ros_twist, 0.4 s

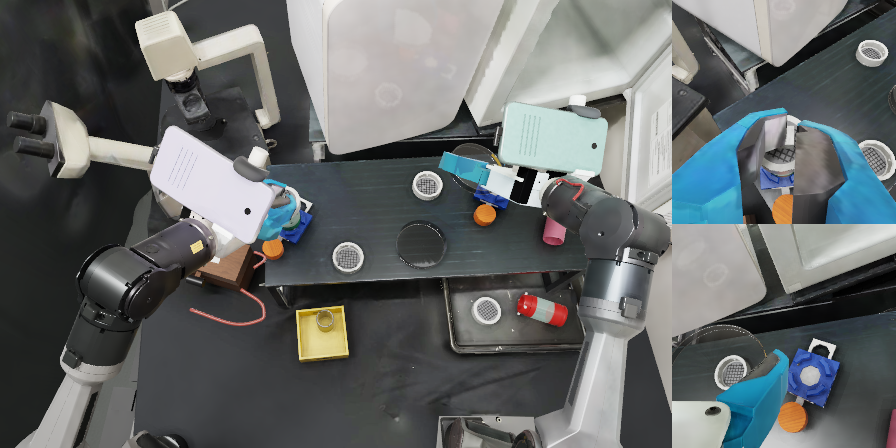R 419 -291 286, 73 13 -68, -5 -97 -23, 99. L 382 31 287, 63 -47 -61, -60 -80 0, 12. Camera 57 -44 910, 40 -2 -92, -5 -100 0

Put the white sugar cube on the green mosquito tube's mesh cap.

right_twist: {linear: {x: 0.000, y: 0.000, z: 0.000}, angular: {x: 0.00, y: 0.00, z: 0.00}}
right_gripper: {position: 0.093}
left_twist: {linear: {x: 0.000, y: 0.001, z: -0.024}, angular: {x: 0.00, y: 0.00, z: 0.00}}
left_gripper: {position: 0.010}
